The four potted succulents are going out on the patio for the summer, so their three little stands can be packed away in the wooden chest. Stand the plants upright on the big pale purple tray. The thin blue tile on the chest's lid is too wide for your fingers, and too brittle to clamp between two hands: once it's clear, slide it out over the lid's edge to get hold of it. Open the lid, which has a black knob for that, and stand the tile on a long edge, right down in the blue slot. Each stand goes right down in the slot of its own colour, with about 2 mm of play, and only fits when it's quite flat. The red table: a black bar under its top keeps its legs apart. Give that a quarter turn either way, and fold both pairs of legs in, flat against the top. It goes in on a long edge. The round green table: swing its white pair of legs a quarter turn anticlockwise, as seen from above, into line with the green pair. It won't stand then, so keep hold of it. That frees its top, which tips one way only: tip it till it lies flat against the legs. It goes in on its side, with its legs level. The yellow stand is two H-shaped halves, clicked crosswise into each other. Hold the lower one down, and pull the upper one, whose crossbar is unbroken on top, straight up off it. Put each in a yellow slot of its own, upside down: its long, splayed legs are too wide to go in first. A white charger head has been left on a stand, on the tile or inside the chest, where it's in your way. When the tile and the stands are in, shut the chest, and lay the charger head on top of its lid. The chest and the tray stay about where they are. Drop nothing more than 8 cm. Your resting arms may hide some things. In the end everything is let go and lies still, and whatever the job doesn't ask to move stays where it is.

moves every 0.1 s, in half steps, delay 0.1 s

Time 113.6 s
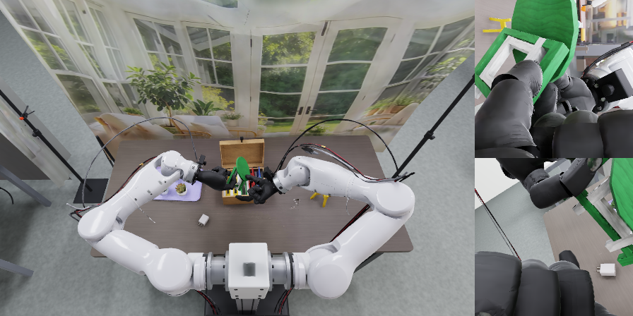C556 R495739378424530558542453578066e607684334 L487733387562561549575469442007e382708325

R472516501
R483508502
R493502502
R515492487
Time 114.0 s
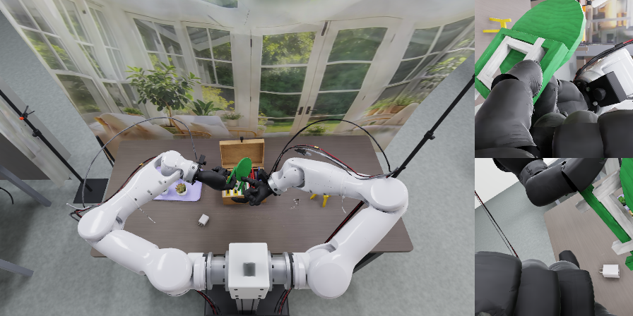C556 R491741377424530558541453578066e605684337 L486733387562561549576469442007e382708325

R535486471
R541482469e548518451
R538482474e542522454
R520488487
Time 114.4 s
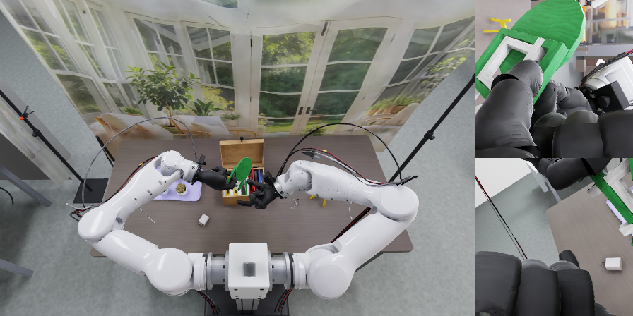C556 R497739372424531558541453578066e610685331 L486733387562561549576469442007e382708325

R505494496
hold
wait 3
R543524513493512502500 L509534522491488508496
R586552526485524503500 L516568545483476515496
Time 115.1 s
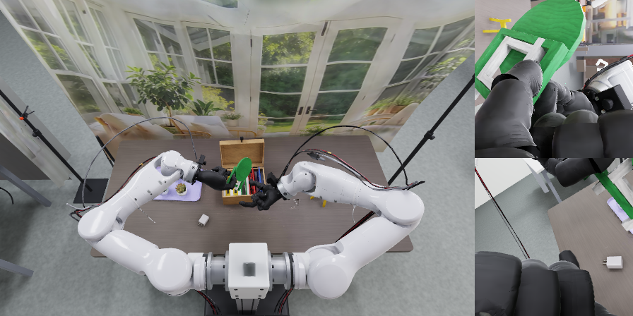C556 R500738372425530559542454578066e614688327 L487733388561562549577469444007e383708326

R610572531478532506492 L521598559479468521496
R611572529478532506492 L521610569477464523496
R614572532478532503492 L524616571476464525496
R616572533479532504500 L525616572476462525496
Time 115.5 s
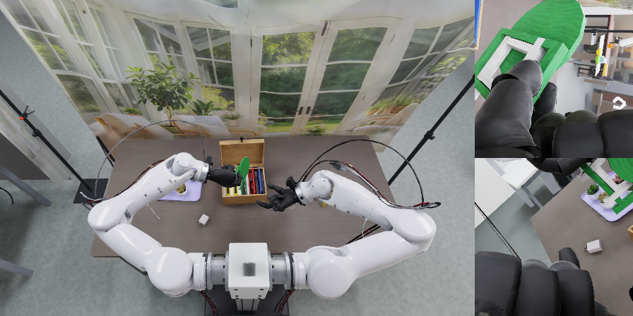C556 R520751377436536568558465573059e622699315 L491752400539576551591475468007e388711334

R615574535478534506494e519556442 L525616572476462525496
R616576533476534505500e515548451 L525616569473462525496
R616574533479532504494 L521608561479468521496
R616574533479532504500 L517598553484474518496
